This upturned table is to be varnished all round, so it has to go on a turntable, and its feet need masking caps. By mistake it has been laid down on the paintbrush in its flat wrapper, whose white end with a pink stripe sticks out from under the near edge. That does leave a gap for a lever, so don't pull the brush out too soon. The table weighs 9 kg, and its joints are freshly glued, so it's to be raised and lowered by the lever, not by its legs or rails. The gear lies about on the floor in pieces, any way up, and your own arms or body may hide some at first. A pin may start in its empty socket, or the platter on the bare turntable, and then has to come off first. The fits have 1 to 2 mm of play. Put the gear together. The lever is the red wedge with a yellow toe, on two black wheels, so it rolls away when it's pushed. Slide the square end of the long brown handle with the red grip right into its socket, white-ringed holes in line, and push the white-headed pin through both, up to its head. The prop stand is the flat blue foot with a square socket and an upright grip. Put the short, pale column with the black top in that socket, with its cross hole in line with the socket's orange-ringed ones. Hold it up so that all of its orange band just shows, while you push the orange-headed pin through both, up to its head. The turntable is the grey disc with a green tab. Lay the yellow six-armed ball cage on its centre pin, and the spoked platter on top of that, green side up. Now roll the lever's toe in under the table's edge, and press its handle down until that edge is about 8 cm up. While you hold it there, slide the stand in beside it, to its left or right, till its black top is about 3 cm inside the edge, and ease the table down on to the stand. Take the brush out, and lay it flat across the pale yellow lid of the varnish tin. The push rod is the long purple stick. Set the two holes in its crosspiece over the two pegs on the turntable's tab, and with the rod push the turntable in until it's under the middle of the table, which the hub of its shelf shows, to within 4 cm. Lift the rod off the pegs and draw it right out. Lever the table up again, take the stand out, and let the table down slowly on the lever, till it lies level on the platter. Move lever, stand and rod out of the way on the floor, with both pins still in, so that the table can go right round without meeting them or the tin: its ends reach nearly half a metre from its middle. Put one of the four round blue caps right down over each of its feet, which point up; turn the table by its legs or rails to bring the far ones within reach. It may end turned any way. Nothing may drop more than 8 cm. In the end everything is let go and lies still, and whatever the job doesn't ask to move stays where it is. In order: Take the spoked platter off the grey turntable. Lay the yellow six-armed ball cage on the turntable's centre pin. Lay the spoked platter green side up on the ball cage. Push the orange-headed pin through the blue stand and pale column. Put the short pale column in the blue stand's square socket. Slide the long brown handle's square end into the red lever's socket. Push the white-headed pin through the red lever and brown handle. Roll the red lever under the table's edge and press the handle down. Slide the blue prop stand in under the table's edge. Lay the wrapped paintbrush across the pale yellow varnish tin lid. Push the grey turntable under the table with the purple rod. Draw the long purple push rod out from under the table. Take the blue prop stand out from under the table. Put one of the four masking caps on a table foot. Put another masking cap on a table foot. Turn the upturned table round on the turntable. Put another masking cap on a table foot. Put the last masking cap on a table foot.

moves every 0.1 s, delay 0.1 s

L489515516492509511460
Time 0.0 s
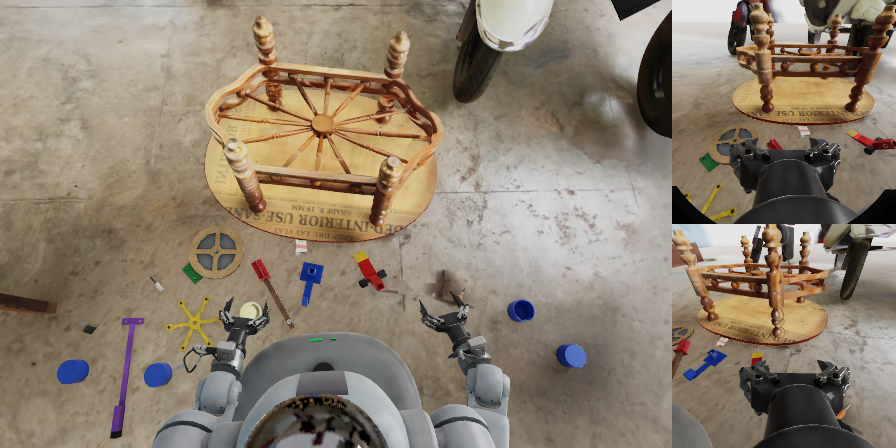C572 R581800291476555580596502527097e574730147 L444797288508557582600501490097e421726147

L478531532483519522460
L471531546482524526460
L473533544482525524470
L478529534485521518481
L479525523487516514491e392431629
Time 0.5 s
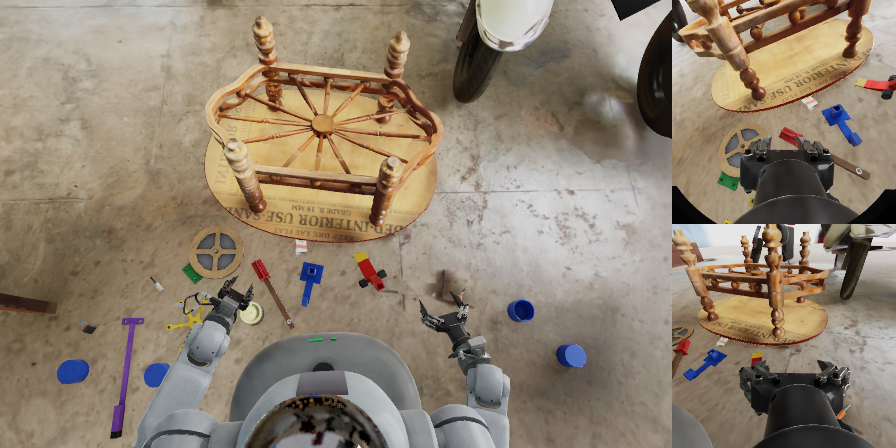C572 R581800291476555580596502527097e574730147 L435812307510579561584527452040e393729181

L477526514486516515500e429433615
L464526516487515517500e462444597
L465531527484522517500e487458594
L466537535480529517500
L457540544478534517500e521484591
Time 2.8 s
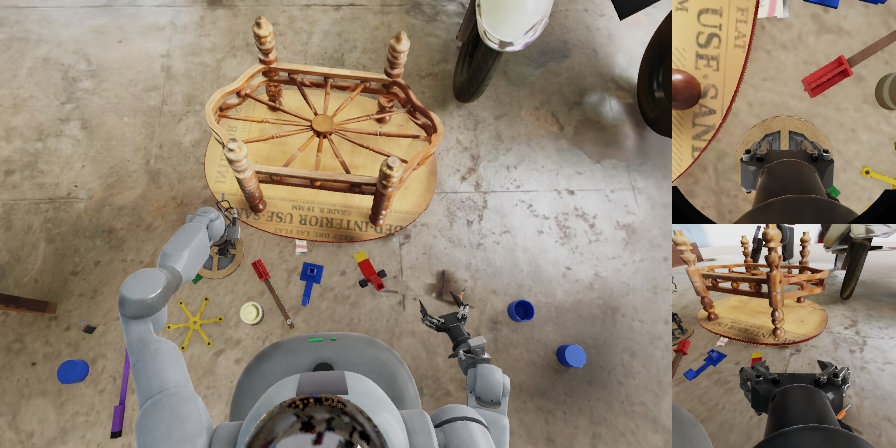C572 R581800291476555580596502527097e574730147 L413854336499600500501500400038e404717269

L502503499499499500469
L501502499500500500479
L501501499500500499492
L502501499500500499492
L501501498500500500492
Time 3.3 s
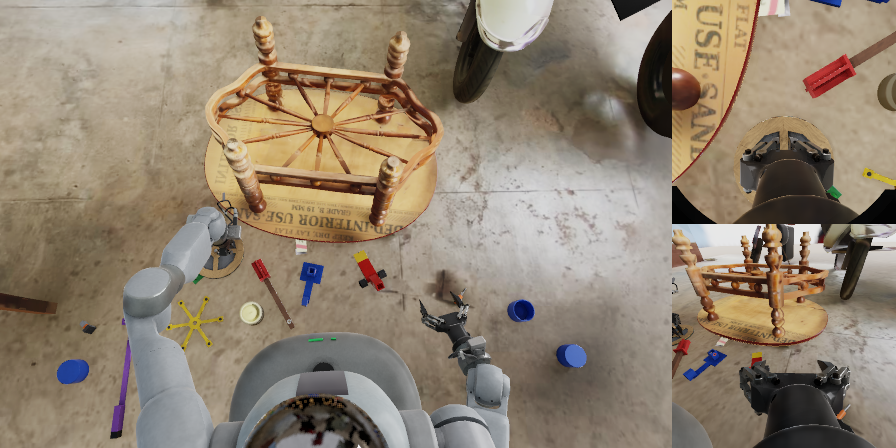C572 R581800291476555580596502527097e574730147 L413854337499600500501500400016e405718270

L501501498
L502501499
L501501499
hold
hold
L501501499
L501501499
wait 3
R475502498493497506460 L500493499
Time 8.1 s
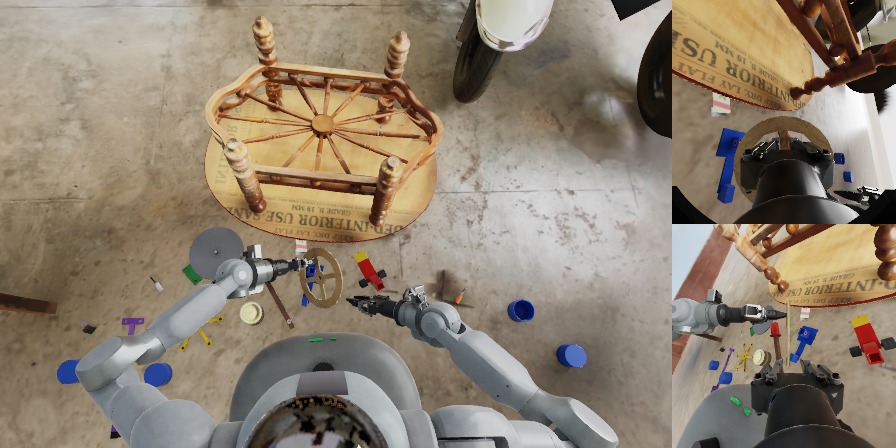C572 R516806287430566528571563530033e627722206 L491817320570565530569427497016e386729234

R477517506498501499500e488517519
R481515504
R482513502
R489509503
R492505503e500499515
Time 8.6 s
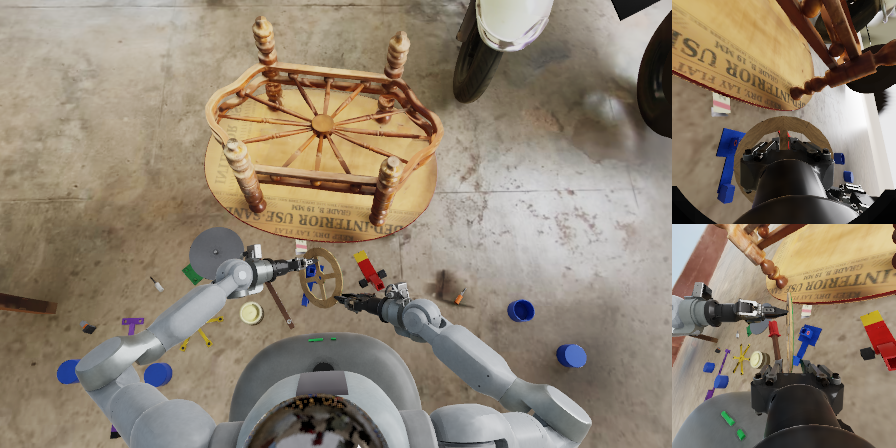C572 R508813290431567527572563529033e622729211 L491817320570565530569427497016e386729234

R496502502500500500468e505493517
R499503499500500499468
R500503498499500500478
R499500499499500501495
R499500500500500500495
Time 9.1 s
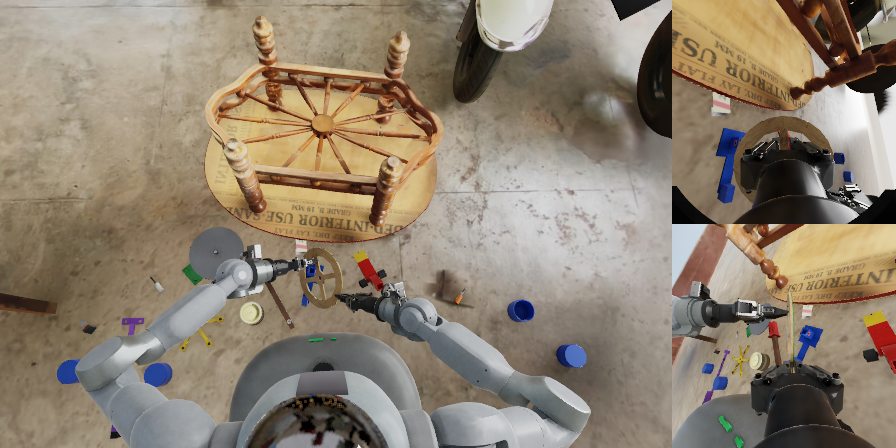C572 R507814290431567527572563529006e622729215 L491817319570565530569427497016e386729234

R499500500500500500495
hold
L500500500500500500522
L500500500500500500522
L500500500500500500518
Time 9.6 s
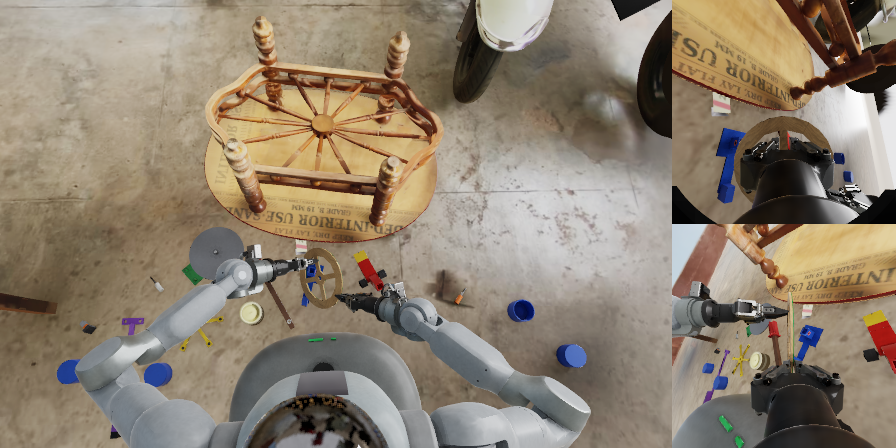C572 R507814290431567527572563529006e623728215 L491817320570565530569427497032e385728234

Re504494509 L500500500500500500506e497493507
Re505492511 L487488494e484481501
R502501499 L473476487
R501501498 L463476483501502503496
L466479481502505504500
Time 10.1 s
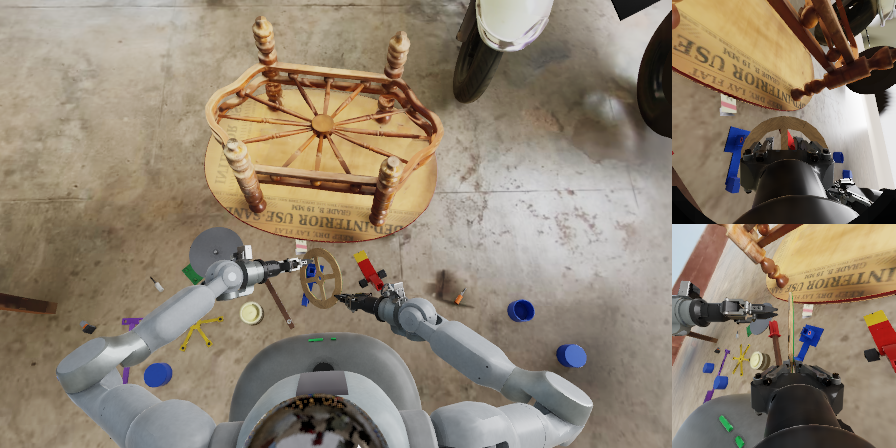C572 R507814290431567527572563529006e624727218 L482810317569566530570429496036e378720232

L459499475505512512500
Re504494508 L450515472509517519500
R502491511516489497495e507488513 L447523470509521521500
R504485519532477494495 L447525468508523521500
R504481521537473492495 L445526470508523521500
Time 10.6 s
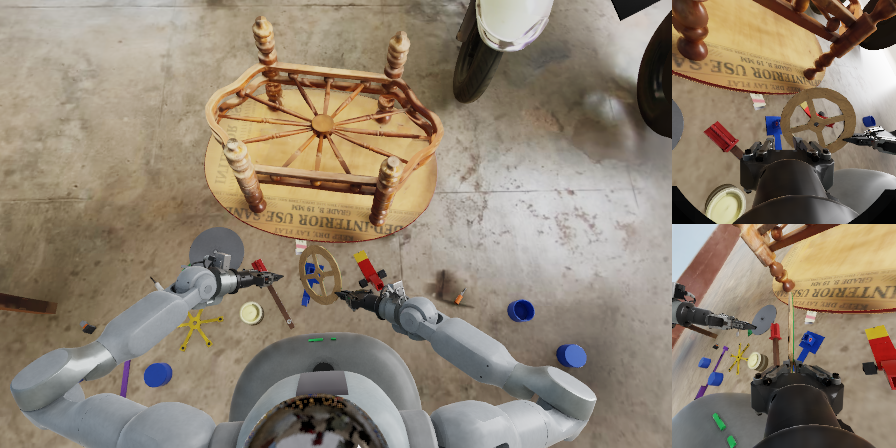C572 R507810295429563531568550554006e626723222 L456816304554581522582455463034e369706226

R506482521537473490495 L444527469506524520500
R506481521538474488495 L445527468504525520500
R506481521538475488495 L443526470504525520500
R505480519538476487495e505491504 L443526469502526519500
R506480520539477486495e504493502 L443527469501527518500
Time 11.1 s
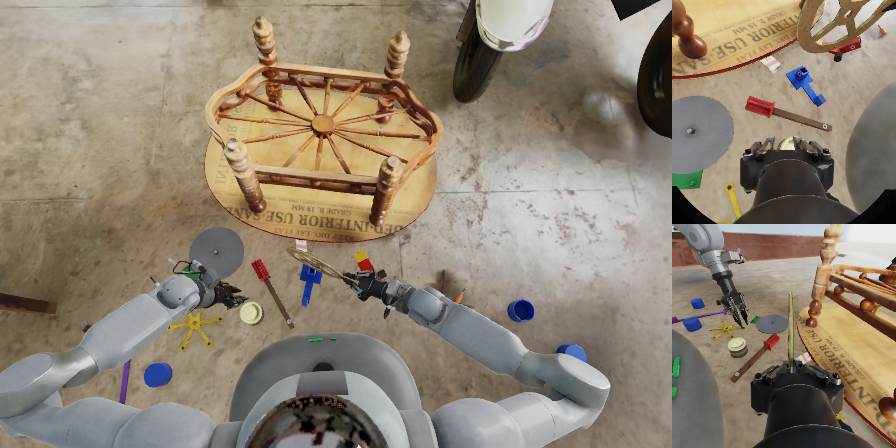C572 R510800306426555538534482592006e629717227 L428829289530595511564489424034e366699225

R505478523539478486495 L443527471499527517500
R504477524539478485495 L442527469498527517500
R505479523539479484495 L442526471497527517500
R506480522539480484495 L442527468495527517500
R506480522539481483495 L465516481497516510500
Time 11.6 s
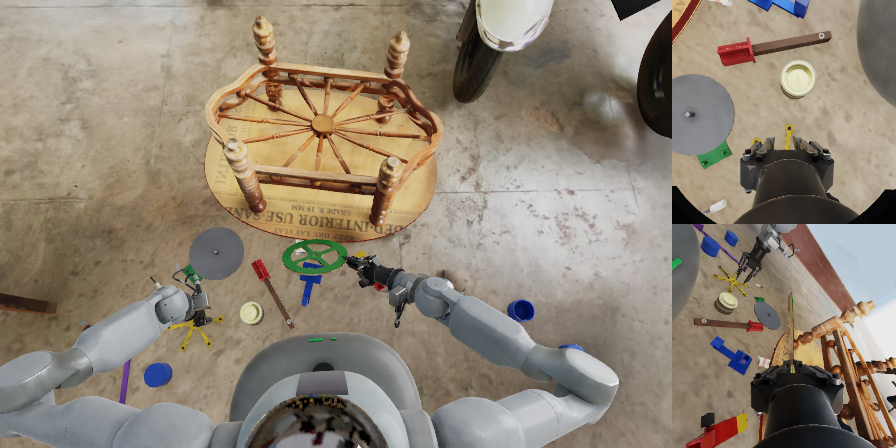C572 R512788318424547546486420559006e630713230 L398842276502600501520501402034e365696226

R506480521539482483495e501497501 L490506493499504502500
R503488512523489491495e500501498
R502496505506498498495
R501499502
hold
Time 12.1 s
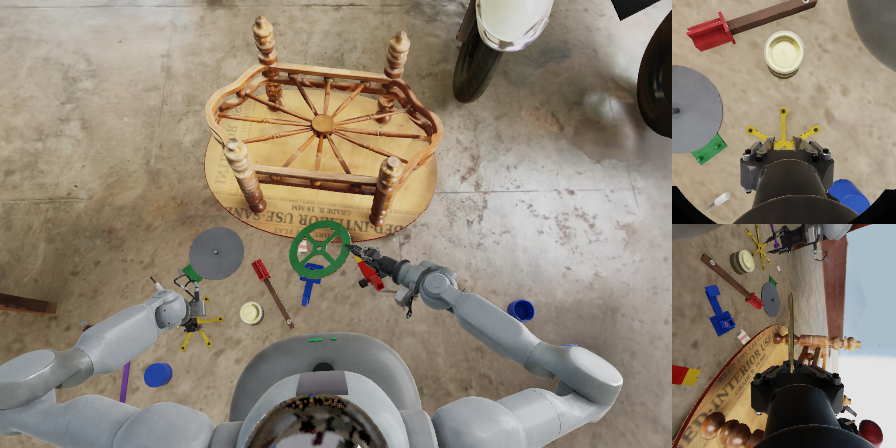C572 R514784323424543549465410526006e631712230 L396843274500600500516500401034e366697227

R499498501
R499498500
R499498500
R499498500
R499498501
R499498501
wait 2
L501515499
L501530498
L501530496
L498523495
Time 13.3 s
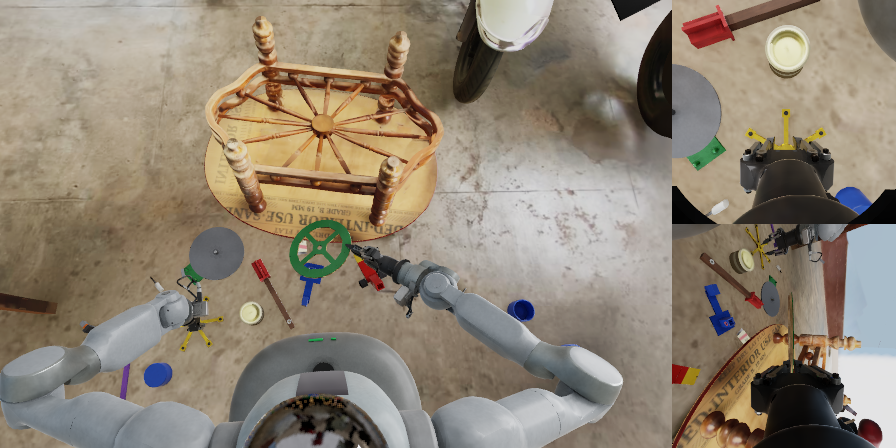C572 R513783324424543549466410525006e631712230 L397851274501600500516500401034e368701229

L497514498
L500510497
L500505498499500501467
L500503498499500500467
L500501498500500500479
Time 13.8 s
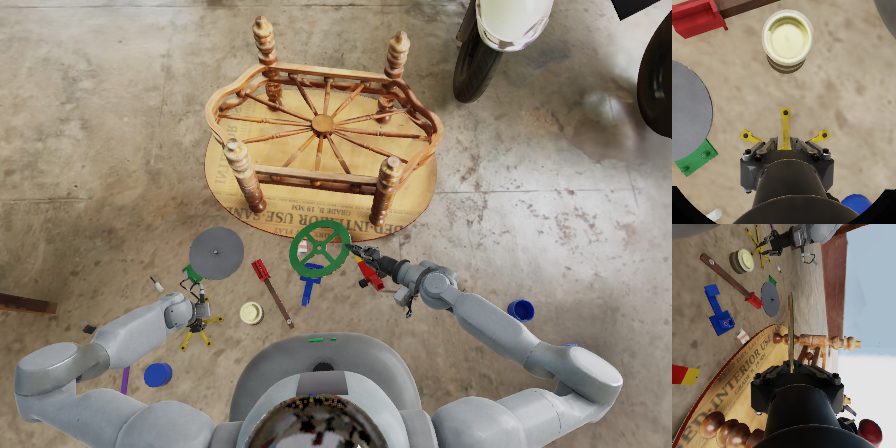C572 R513783323424543549466410525006e631712230 L396856274500600500517500401010e369705230

L499501498500500500492
L500501498500500500492
L500501498499500500492
L500501498
L500501498
L500501498
L500501498
L500483500500501500492
L500465502500502500492
L503468524500512500492
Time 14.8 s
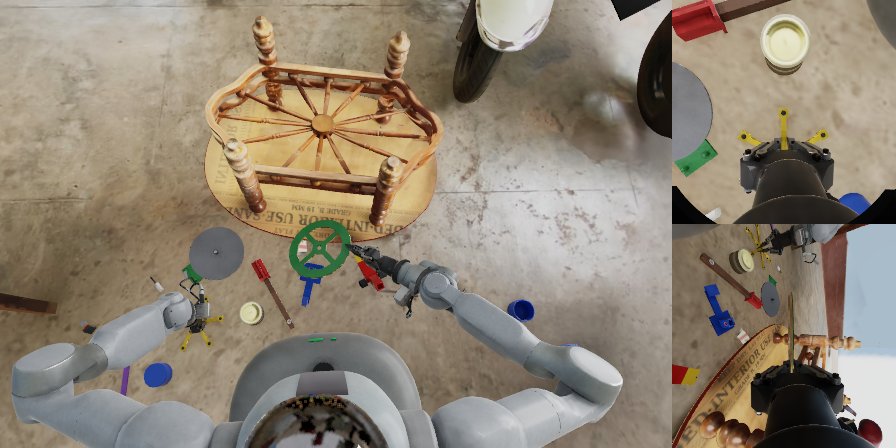C572 R513783323424543549466410525006e631712230 L395849274500600500516500401010e370704232

L510481544500521500492
L514493562501527500492
L509499566500530500492
L506501568500531501492e525520540
L504500570501530501492e529520540
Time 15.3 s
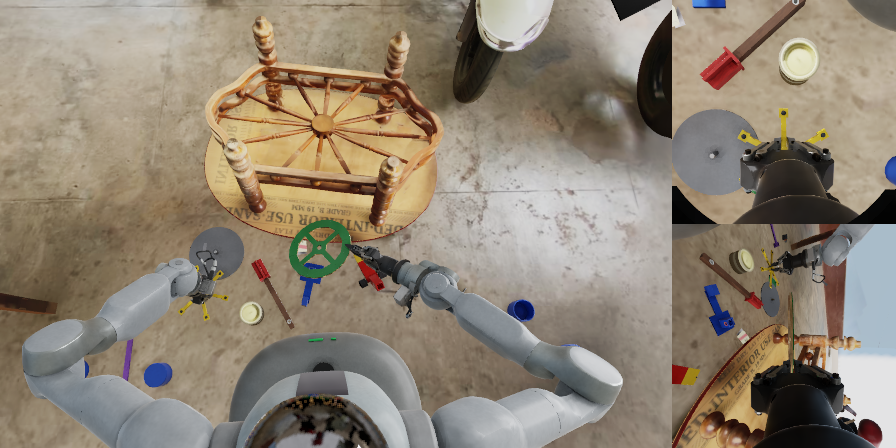C572 R513783323424543549466410525006e631712230 L402845302501600499467500406010e376705245

L505501570500529501492
L503500571500529501492
L499507549501519502492
L493515527501509502492
L492513505499504502492
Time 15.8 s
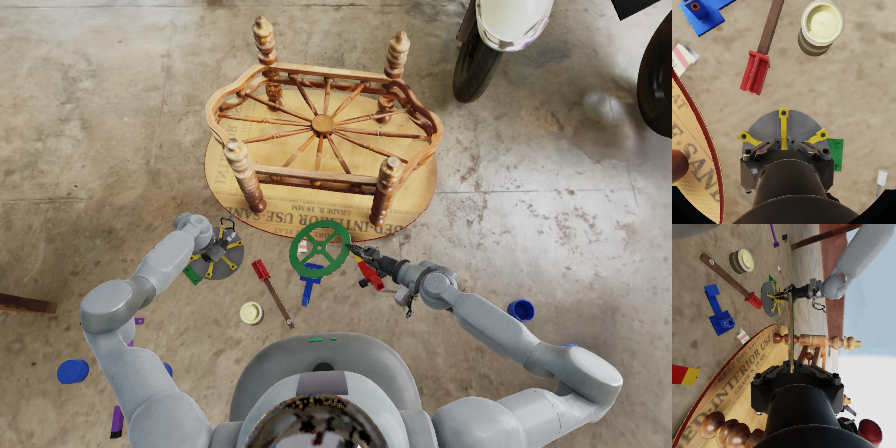C572 R513783323424543549466410525006e631712230 L407848329501600500432501427010e390711262

L495505501
L497500500
L497500499
hold
hold
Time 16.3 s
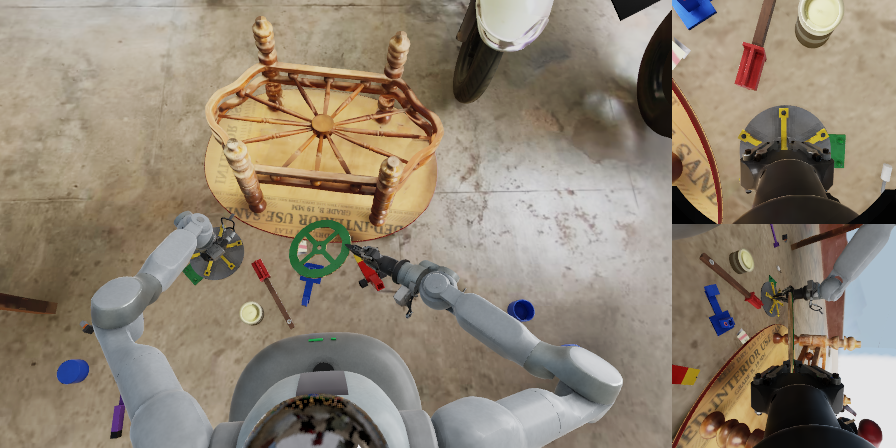C572 R513783323424543549466410525006e631712230 L406849329500600500431500427010e393713263

L499502497
L499503495500500502492
L499504496
L499504496
L498504498
L499504499
L500504499
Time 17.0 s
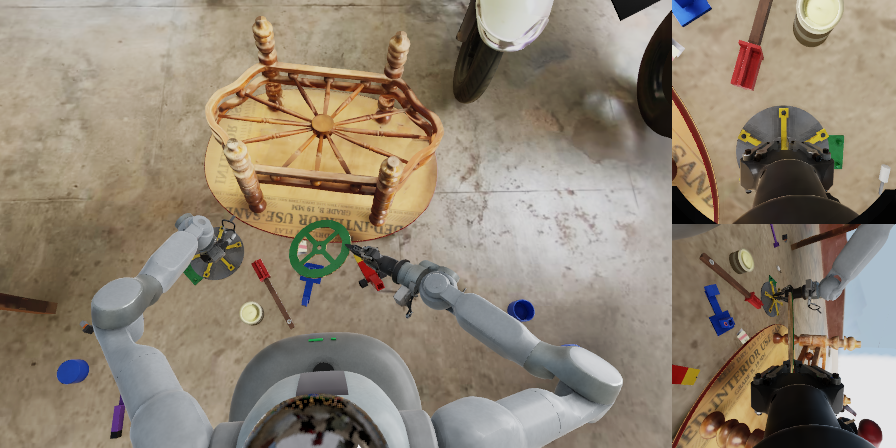C572 R513783323424543549466410525006e631712230 L405851328499600500432499427010e393714263

L501504499
L500506499
L500507499
L499508499
L499508499
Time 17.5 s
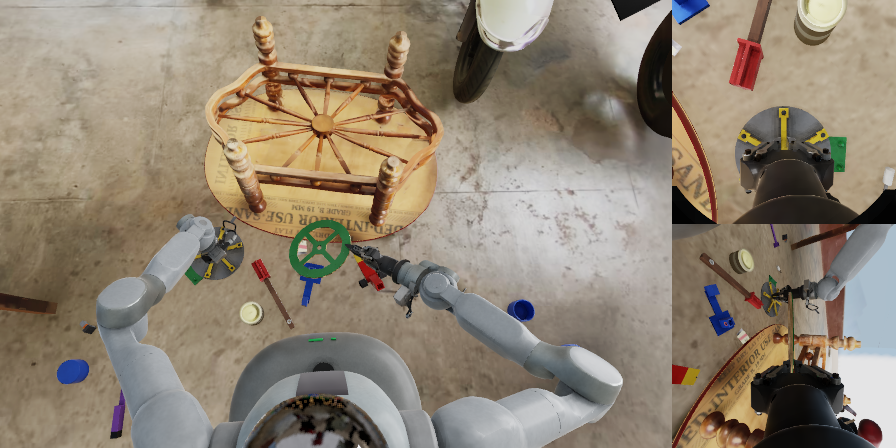C572 R513783323424543549466410525006e631712230 L406853328499600500432499427010e395715264

L499506499
L499504499
L500502499
L500502499
L500502499
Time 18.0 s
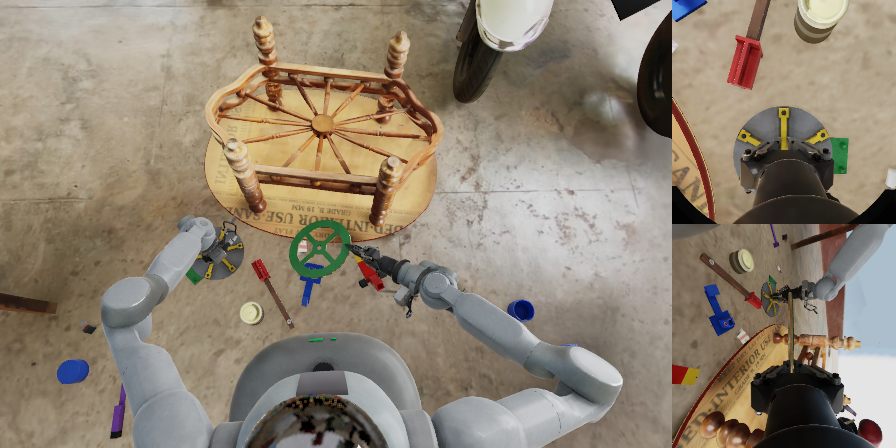C572 R513783323424543549466410525006e631712230 L406854328499600500432499427010e396716264

L500502499
L500500500
hold
L500499500
hold
L500500499500500500514
L500500500500500500512
L500500500500500500509
hold
L500480500
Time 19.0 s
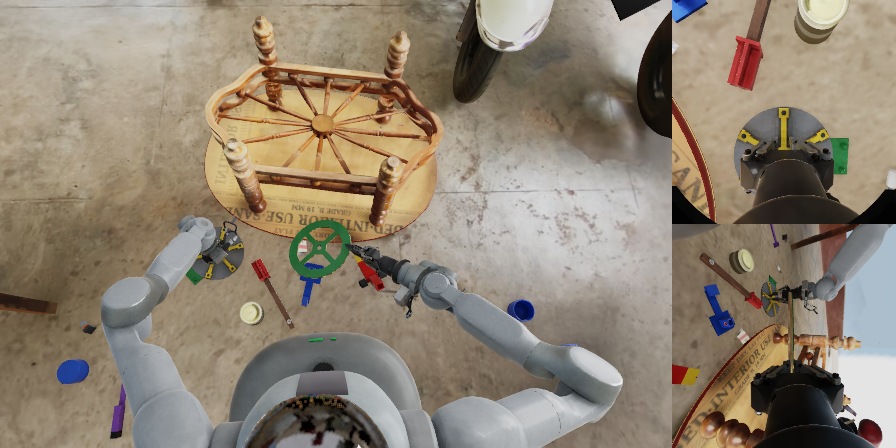C572 R513783323424543549466410525006e631712230 L406854328499600500431499427020e394714263

L500460500
L514449501501509497517
L531450499501517493517
L548453492501526490512
L553453490502532489500
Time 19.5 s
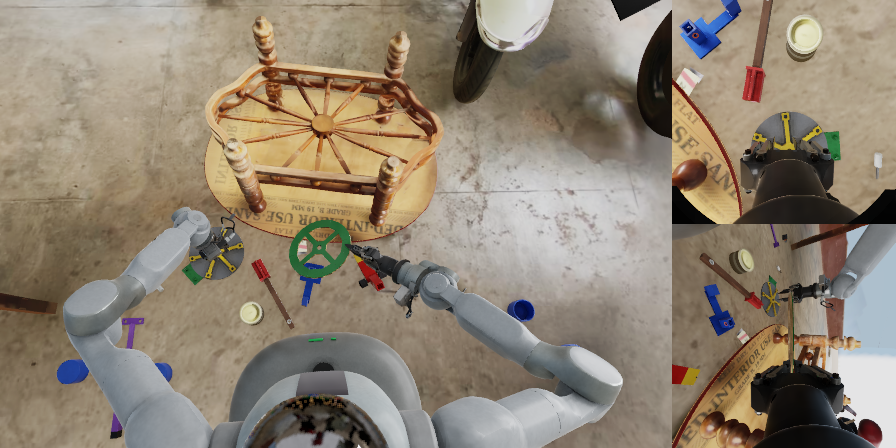C572 R513783323424543549466410525006e631712230 L414832327506600500418505443036e384703259

L557453489503534488500
L557452490504533487500
L555452489506532487500
L553452489507532488500
L555452490508532487500e503439522
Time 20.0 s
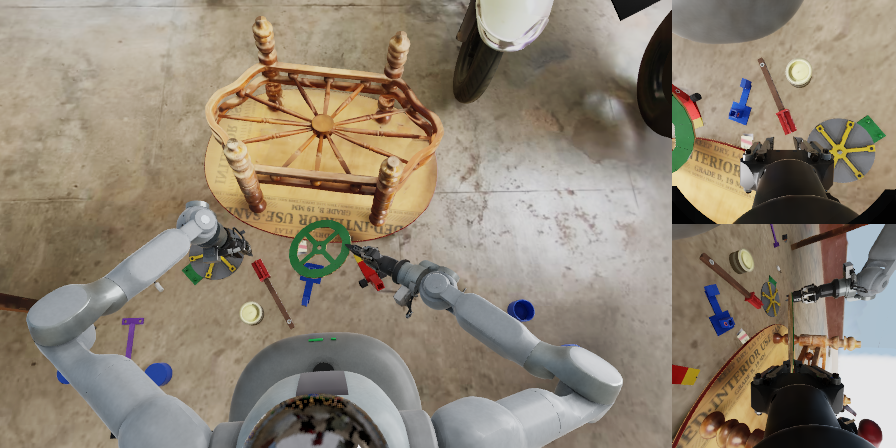C572 R513783323424543549466410525006e631712230 L442809321528596498404528499036e378691258

L551452489509532489500
L549456485510531489500
L552455485511531488500
L553453486512530487500e503477504
L553452488513529487500e506474507
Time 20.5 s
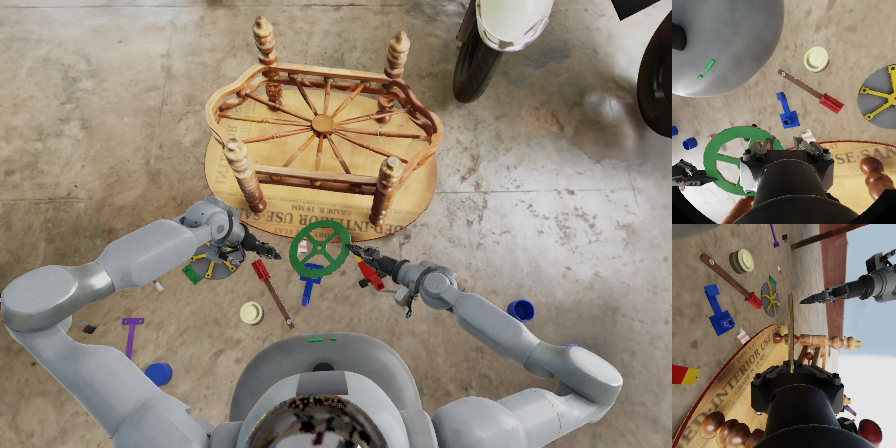C572 R513783323424543549466410525006e631712230 L468785315547588495428542555036e379673263

L531472493508518493500
L511492495502506498500
L499502498
hold
hold
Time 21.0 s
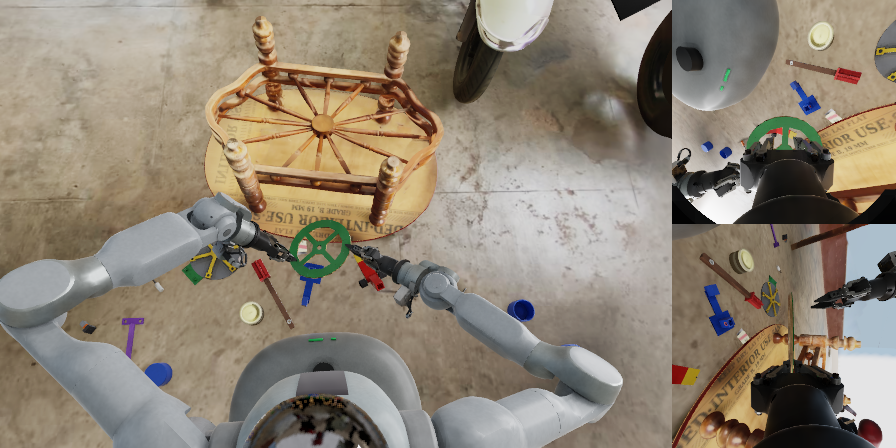C572 R513783323424543549466410525006e631712230 L476778313552585493440542568036e382668266

L505510500
L511520501501501500500
L514527500
L514527501501501500500e519500520
L511522501e518496519
L507518500
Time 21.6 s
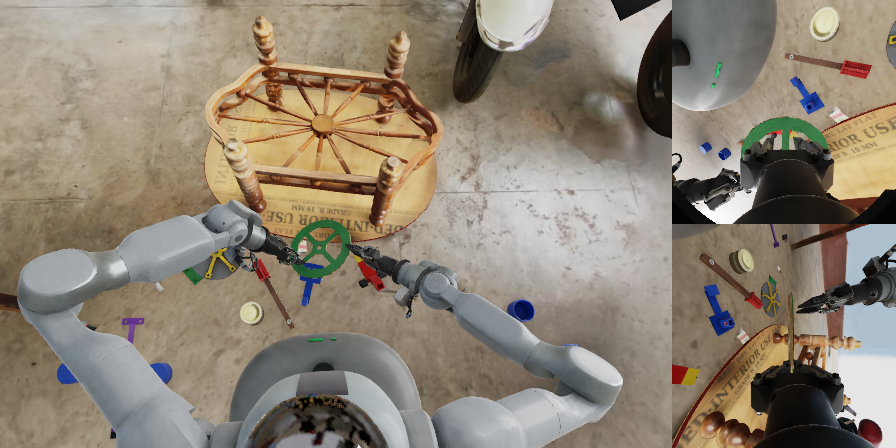C572 R513783323424543549466410525006e631712230 L483789312553585493442542570036e386670271

L504511502
L504508500
L502504501500500500470e508493507
L502503501500500500470e509490507
L499501501500500501480
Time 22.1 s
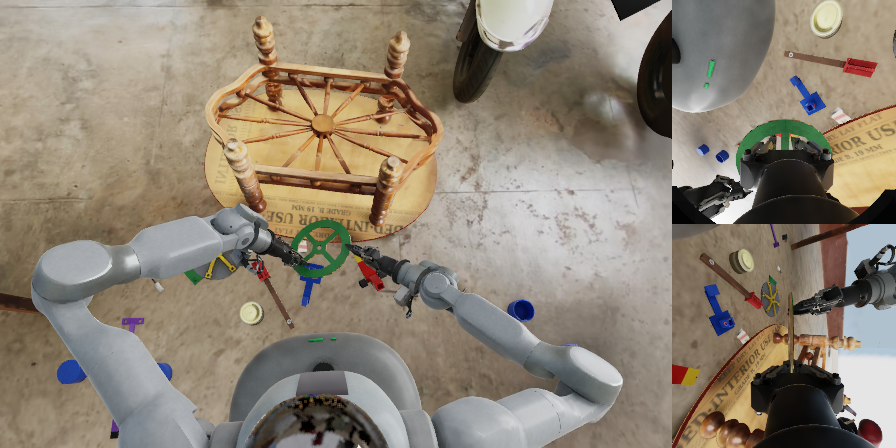C572 R513783323424543549466410525006e631712230 L484792313552585493442541570016e390670274

L501499501500500500492
L501499501500500500492
L501499501500500500492
R500500500500500500527
R500500500500500500527
R500500500500500500522
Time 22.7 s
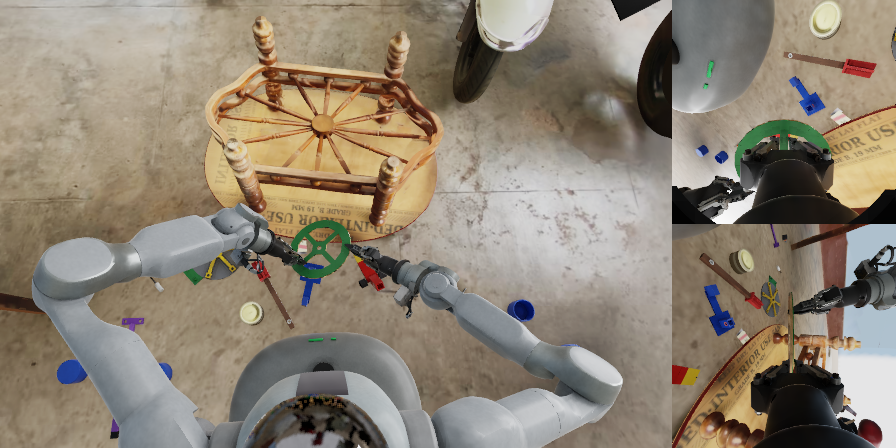C572 R513783323424543549466410525025e631711230 L484792313552585493442542570016e392668275

R500500500500500500507
R513493492 Le505492504
R527485483 Le506491505
R538483479 L478515502496488507490
R539483480 L456530504492475513490
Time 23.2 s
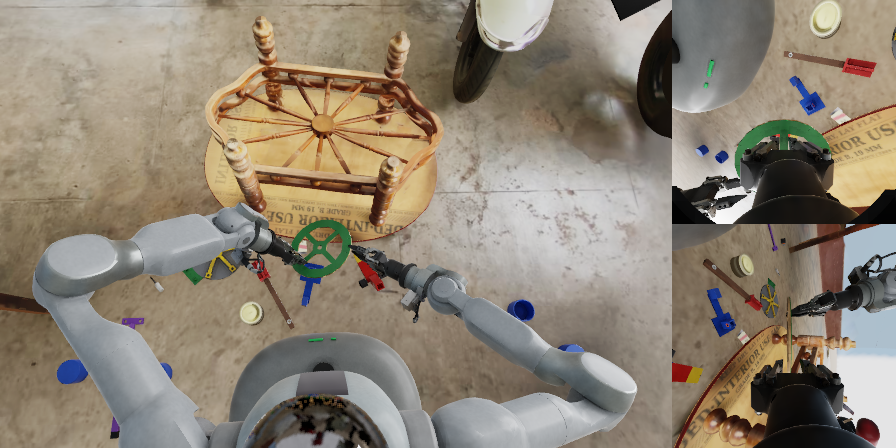C572 R521778318423542549467409525032e635705226 L482793314550587495436541565016e392668276

R524491488 L445539502492470515490
R511498496 L447539501492471514490
R502500499 L449538503494471513490
L447538506496470513490
L446539504497470513490
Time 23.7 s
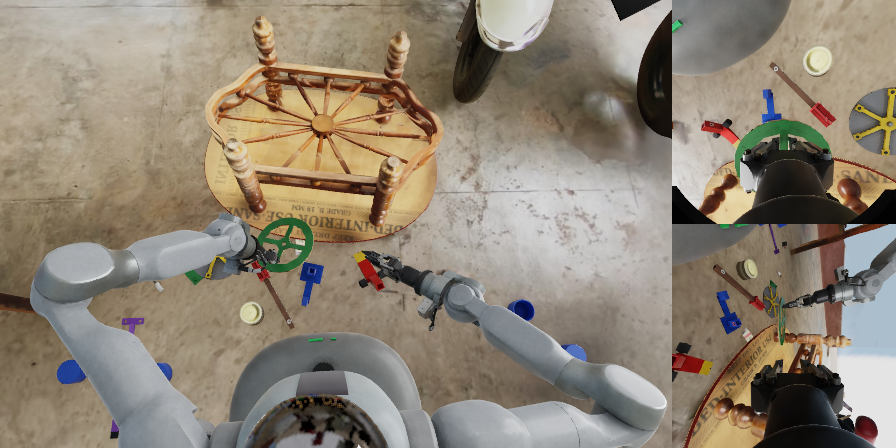C572 R526775315424542549466409525032e638697222 L456812318526596505404525515016e389674273

L446539505498470512490
L446539505500470512490
L446538506501470512490
L447537506502470510490
L448537507504470510490e501533493
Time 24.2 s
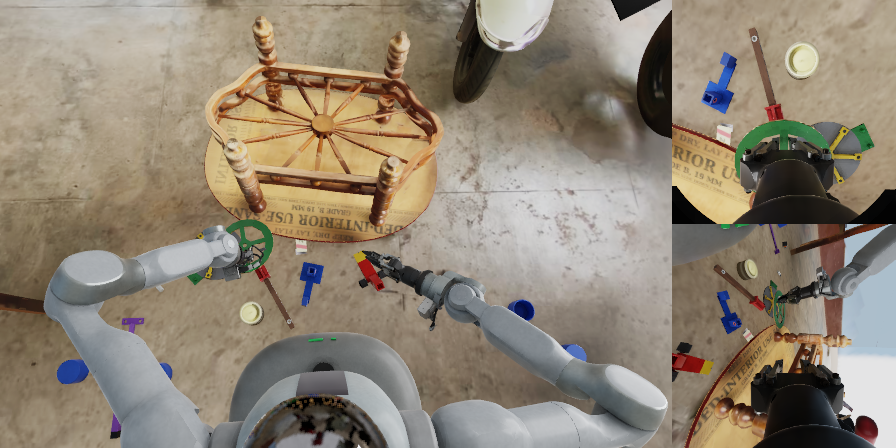C572 R527776315424542549466410525032e638696222 L429831322501599514408506462016e389685272

L447538507505470510490e502536492
L449538505506470509490
L465532503504481507490
L483527500502491504490
L496515501501497501490
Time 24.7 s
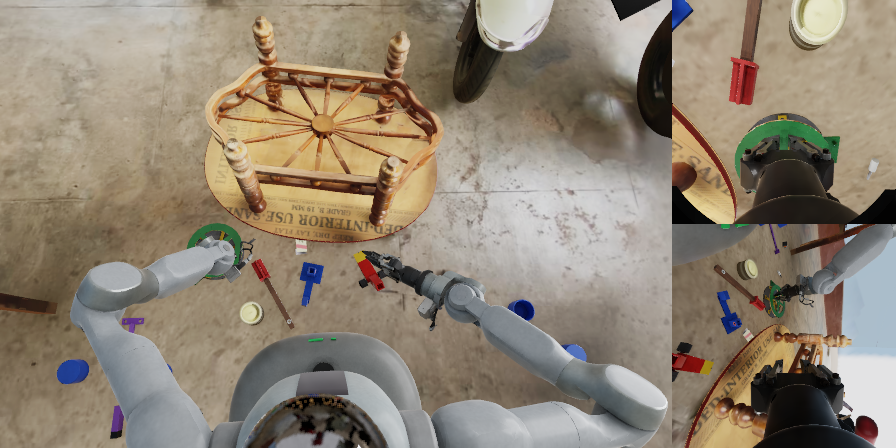C572 R527776315424542549466410525032e638696222 L410848324482597518429500430016e392698270

L498505500
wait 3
L500501500
L500503500
L500505500
L500506499
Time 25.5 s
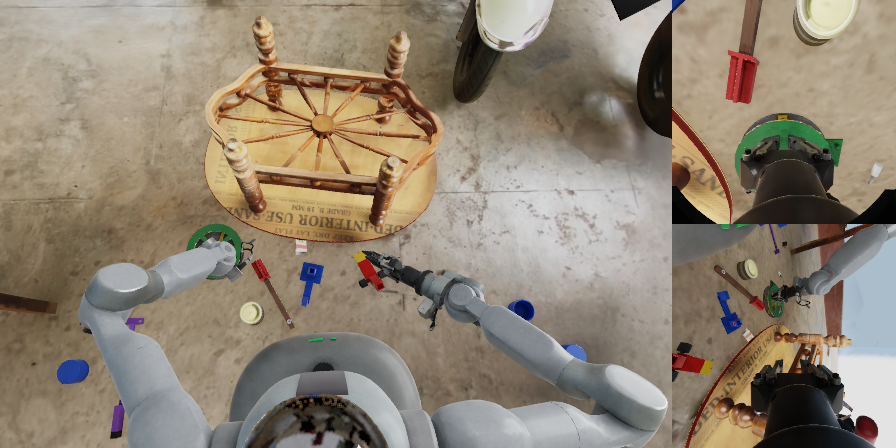C572 R527776315424542549466410525032e638696222 L409850325481596519430500429016e393701271

L501506499
L500506499
L501506498
L501506498
L501505499
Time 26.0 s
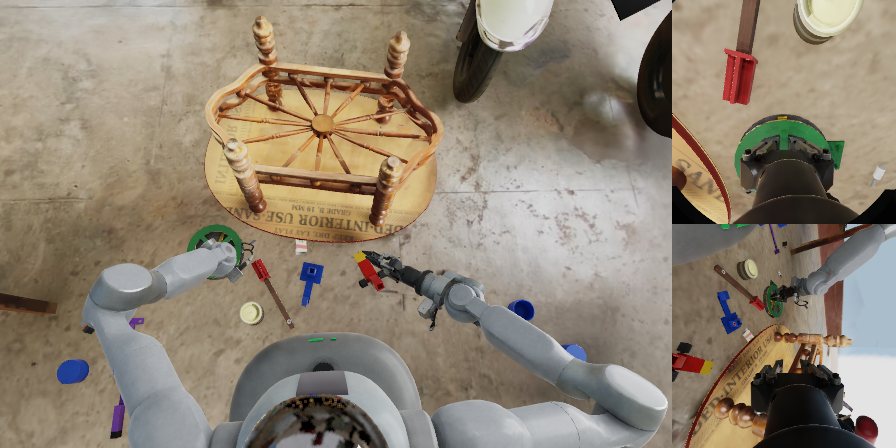C572 R527776315424542549466410525032e638696222 L409852325481596519430500429016e394703271

L500500500
L500500500
hold
hold
hold
